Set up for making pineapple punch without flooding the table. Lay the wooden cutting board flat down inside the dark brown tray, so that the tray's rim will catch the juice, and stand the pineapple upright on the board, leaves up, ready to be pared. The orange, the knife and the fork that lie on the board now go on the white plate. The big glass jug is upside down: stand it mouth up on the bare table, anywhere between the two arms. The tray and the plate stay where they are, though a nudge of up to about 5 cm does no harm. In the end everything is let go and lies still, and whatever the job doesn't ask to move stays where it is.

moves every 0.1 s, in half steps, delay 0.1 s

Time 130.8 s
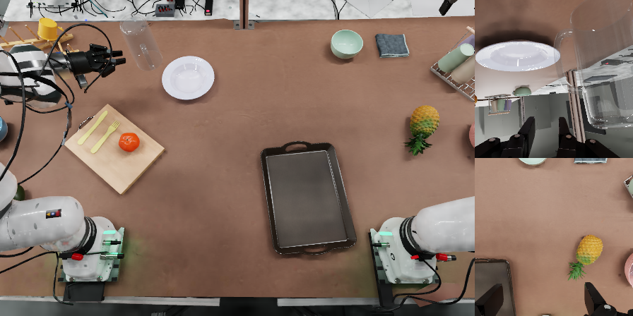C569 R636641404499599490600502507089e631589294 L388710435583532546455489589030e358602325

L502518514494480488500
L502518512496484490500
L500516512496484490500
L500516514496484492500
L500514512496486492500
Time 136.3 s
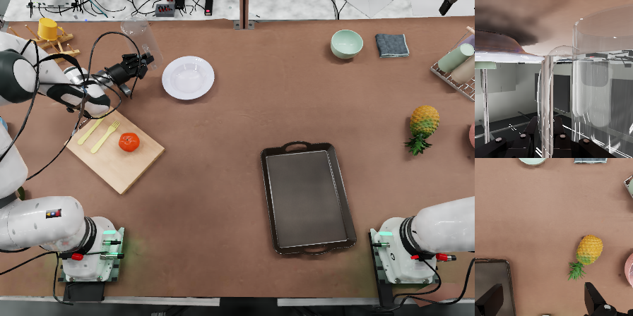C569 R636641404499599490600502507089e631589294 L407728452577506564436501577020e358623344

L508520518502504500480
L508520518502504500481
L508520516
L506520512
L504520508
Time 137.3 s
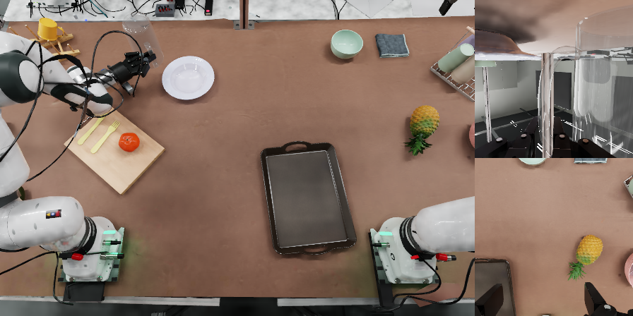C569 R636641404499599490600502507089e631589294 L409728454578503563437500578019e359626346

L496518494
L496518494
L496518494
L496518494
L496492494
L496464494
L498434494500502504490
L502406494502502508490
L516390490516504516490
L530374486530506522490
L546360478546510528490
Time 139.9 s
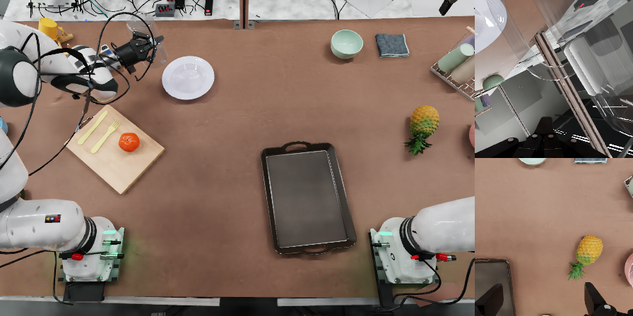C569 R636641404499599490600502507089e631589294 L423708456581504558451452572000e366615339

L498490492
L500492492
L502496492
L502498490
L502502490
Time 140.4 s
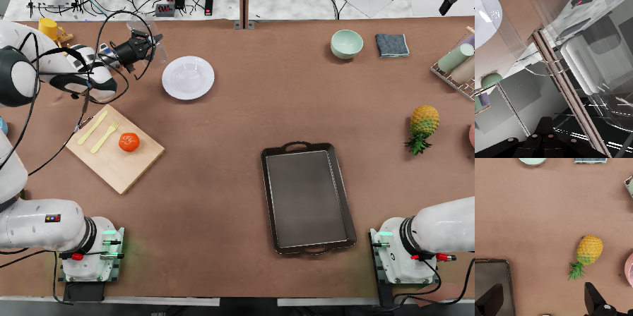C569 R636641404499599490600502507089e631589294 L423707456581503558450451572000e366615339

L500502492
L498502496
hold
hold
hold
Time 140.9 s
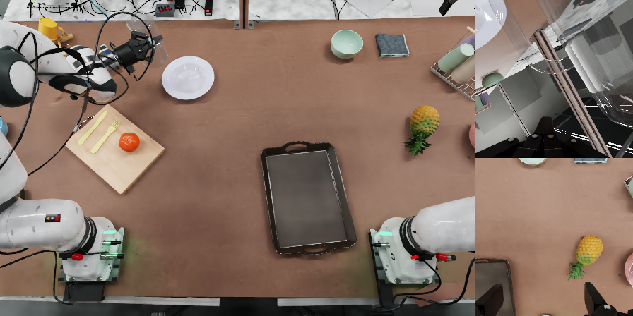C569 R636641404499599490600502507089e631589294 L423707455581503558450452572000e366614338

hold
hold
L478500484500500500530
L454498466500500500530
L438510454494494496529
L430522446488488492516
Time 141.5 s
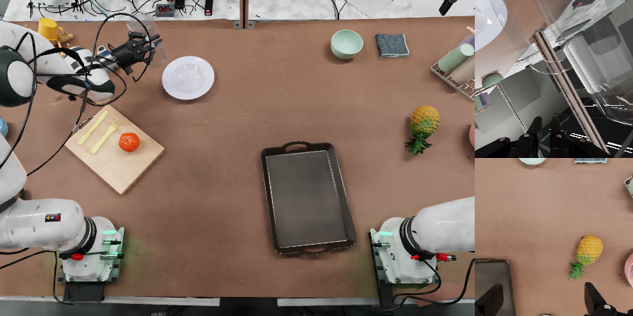C569 R636641404499599490600502507089e631589294 L420707453581503559450452572020e365613338

L452542458480480486500
L478554476474472482500
L498558494470466476500
L510562504468464474500
L508568512466462474500
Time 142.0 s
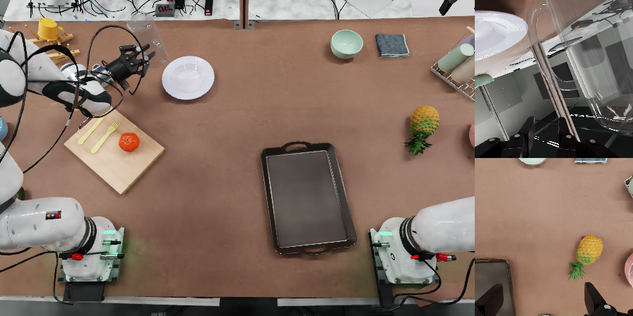C569 R636641404499599490600502507089e631589294 L412714447572503569436466569030e362612336

L504570516468464476500
L502560516474472482500
L502556516476476482500
L500552518478478484500
L500550518480480484500
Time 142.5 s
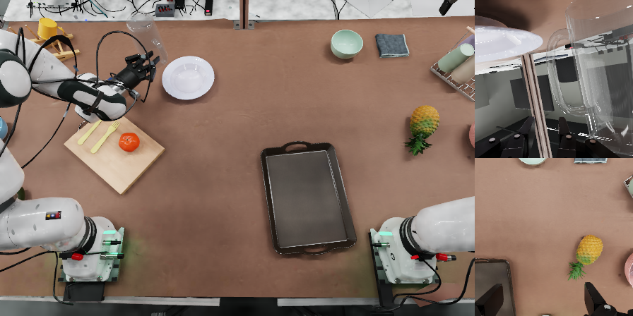C569 R636641404499599490600502507089e631589294 L413722447560506580422484560030e364613337

L502544516484484488500
L502542514484484488500
L500542514484484488500
L502542514484484488500
L504536512486488492500
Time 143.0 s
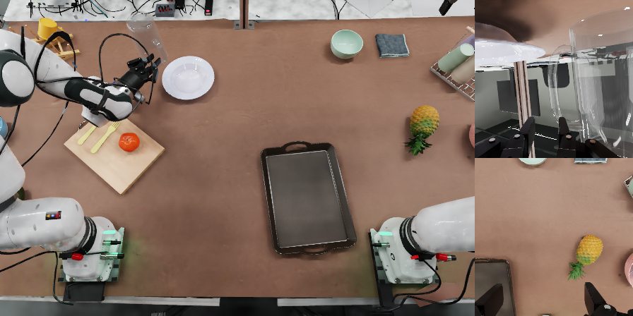C569 R636641404499599490600502507089e631589294 L413726448553509584416492554030e364614338

L504536512488490492500
L502534512488490492500e494520516
L502530512490490492500e492520516
L500528514492492494500
L496524514494492496500
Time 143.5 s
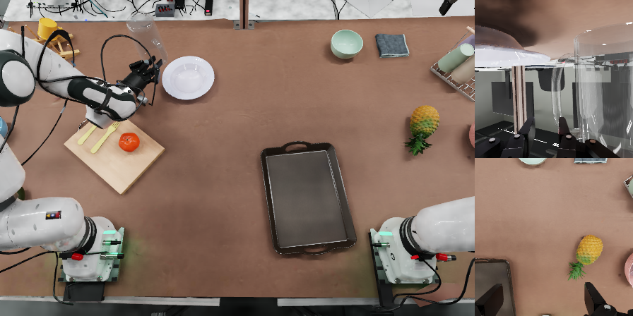C569 R636641404499599490600502507089e631589294 L414728447551510586414497551030e364615339

L494524516494492496500
L496524516494494496500
L498524514494494498500
L498522514496496498500
L500514514
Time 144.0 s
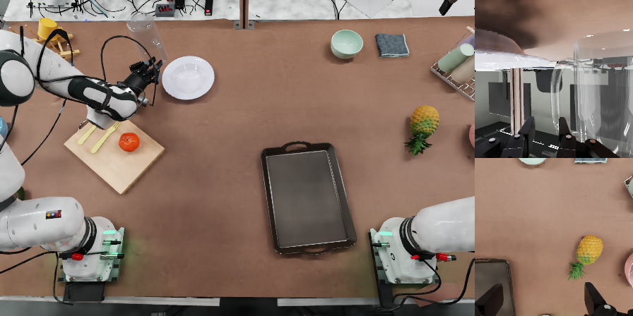C569 R636641404499599490600502507089e631589294 L413730447549512586413499549030e364616340

L500508514
L500504510
L500500504
hold
L502496498
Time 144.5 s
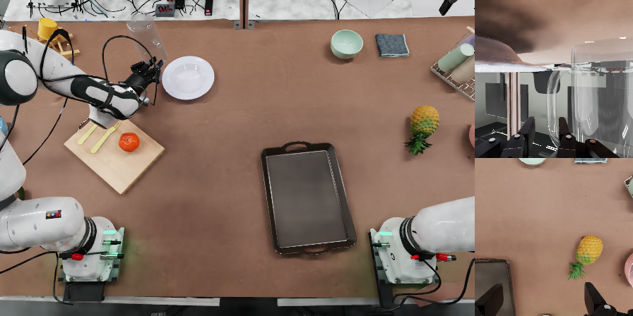C569 R636641404499599490600502507089e631589294 L413732450548512587413500548030e364618341

L502496496
L500496496
L500496498
L500496498
L508500518
L518502536500498500500
L518502536
L524508542
L524514542
L520518538e494532522
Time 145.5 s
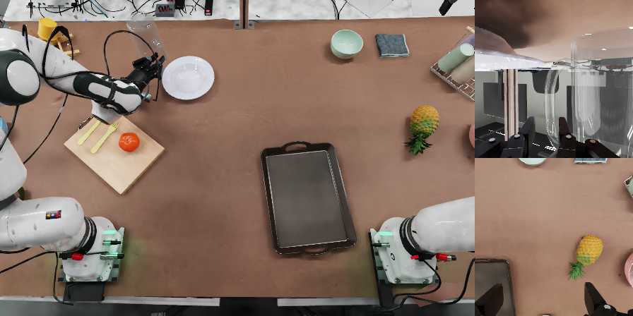C569 R636641404499599490600502507089e631589294 L415730454547512587412499548030e364619342

L520518536e490532522
L516516532
L510514530
L508514528
L506512522
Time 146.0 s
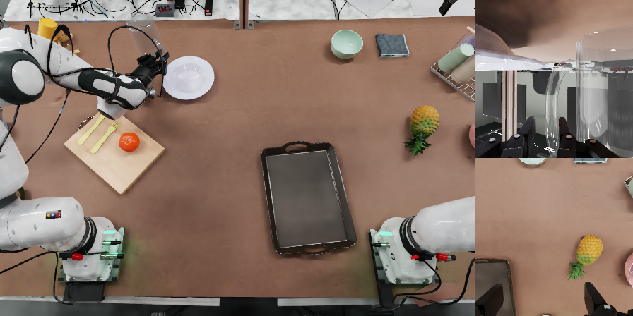C569 R636641404499599490600502507089e631589294 L419731459548512587412501548030e364622344

L506512520
L508512520e484524514
L508512520e482524514
L506510518502500502470
L500510514502500502470
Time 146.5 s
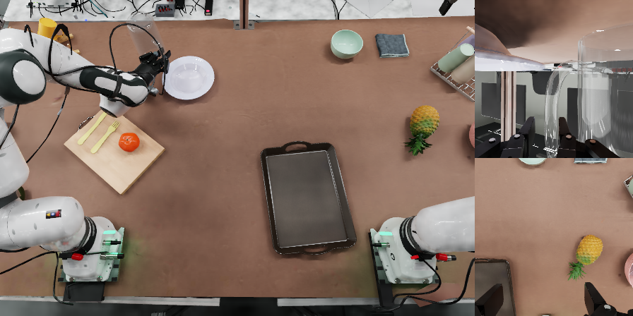C569 R636641404499599490600502507089e631589294 L420732462547512587412501548029e364624346

L500510510502500502471
L504510506502502504483
L504510504502502504483
L504510504502502504483
L504510504
L502510504
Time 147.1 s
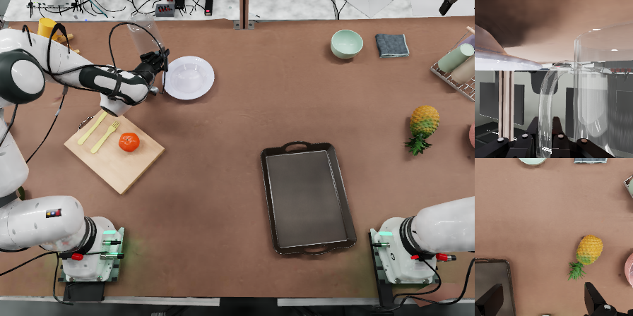C569 R636641404499599490600502507089e631589294 L420732463547512587412502547016e363625346

L502510502
L502510502
L500510502
L500510500
L498510500
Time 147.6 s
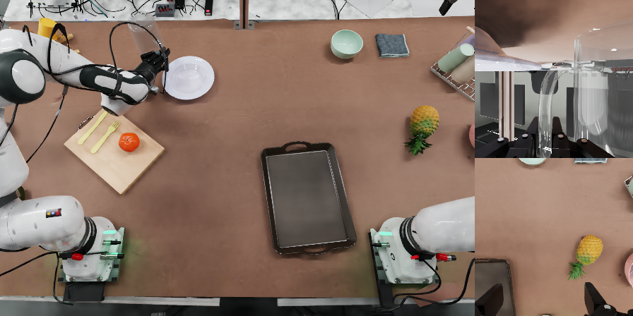C569 R636641404499599490600502507089e631589294 L421732463547512588412500547016e362626346

L498510498
L498510498
L498508496
L498508496
L498508496
L498494496
L498478496
L498462496
L498446496
L498432494
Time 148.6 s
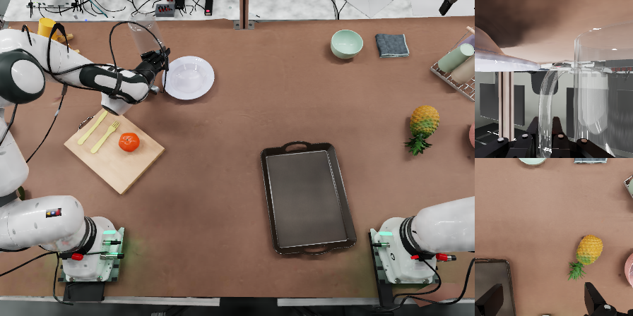C569 R636641404499599490600502507089e631589294 L421732464547512587412500547016e362626346

L498418494e492446462
L496410494e492444460
L496404494
L498408496508502498490
L500412494510502498490
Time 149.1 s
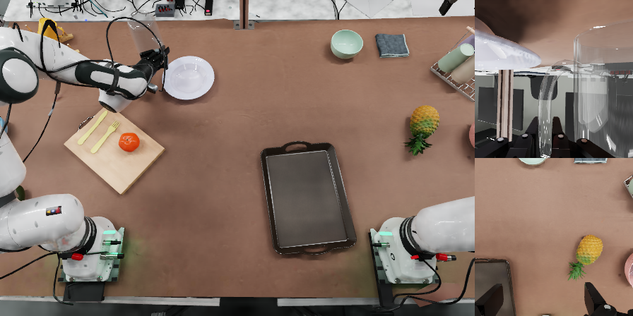C569 R636641404499599490600502507089e631589294 L420731464546517587412502547017e360624345

L504416494512502498490
L504418492512502498490
L504418492512502498490
L504418492512502498490
L502418494512502498490
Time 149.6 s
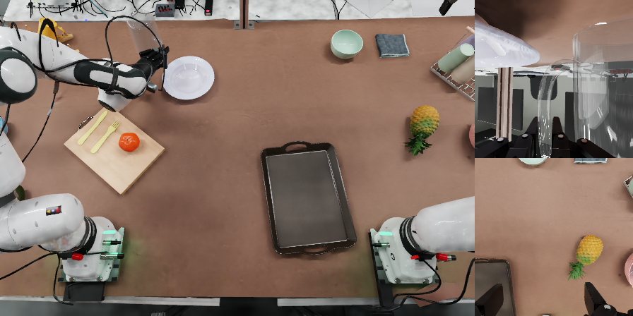C569 R636641404499599490600502507089e631589294 L420730464546517587412502547017e360623345

L500422496512502498490
L498430502510502500490
L496440508510500500490
L494456512508500500490
L496476510
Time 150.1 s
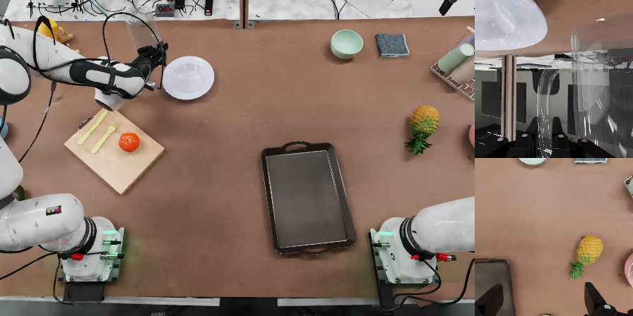C569 R636641404499599490600502507089e631589294 L421722462548513587412501548017e361619341

L496496508
L498510506
L500514504
L500512506
L502510506
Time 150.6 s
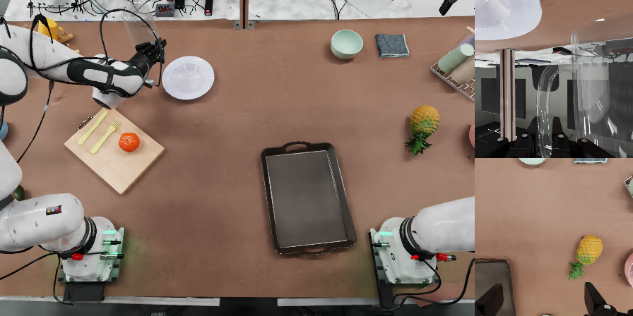C569 R636641404499599490600502507089e631589294 L420719462547512587412500548017e361617340

L504508508
L504508506
L504506508
L504504508
L502500508
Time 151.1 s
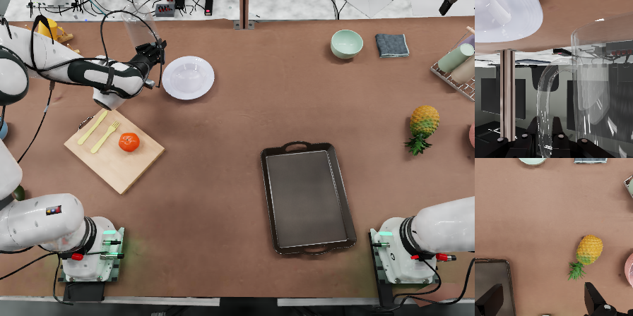C569 R636641404499599490600502507089e631589294 L420720462547512587412501548017e361617341

L502498508
L504498506
L504500502
L504502500
L502504498
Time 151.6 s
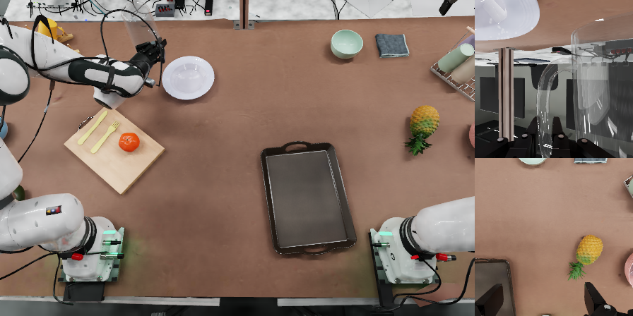C569 R636641404499599490600502507089e631589294 L420719463547511587412501547017e361618341

L502504498
hold
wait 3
L498470498496500498490
L500438498494502492490
L510412496486504478490
